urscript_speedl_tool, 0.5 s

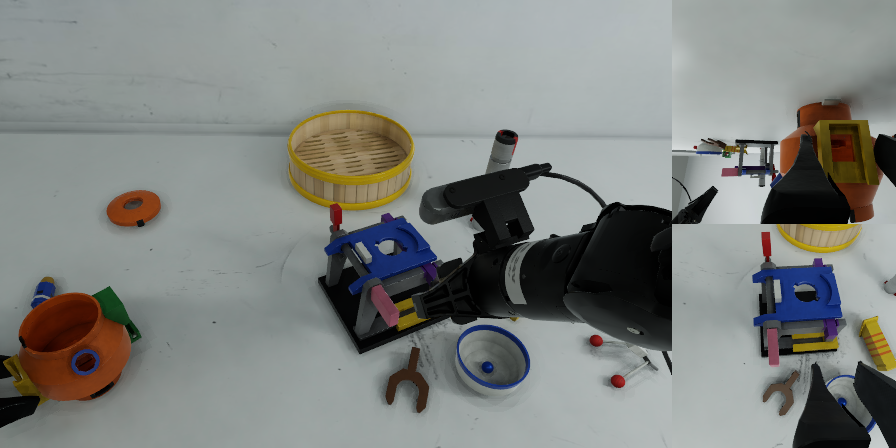R 125 366 316, -21 77 61, 93 -3 35, 32. L -325 462 254, 57 64 52, -67 0 74, 53. Camera 515, 1 67 74, 100 -1 0

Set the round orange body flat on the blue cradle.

speedl(in_tool([0.000, 0.000, 0.000, 0.00, 0.00, 0.00]), a=5) # right
rq_move(171) # right
speedl(in_tool([0.001, 0.001, 0.001, 0.00, 0.01, -0.01]), a=5) # left
rq_move(117) # left
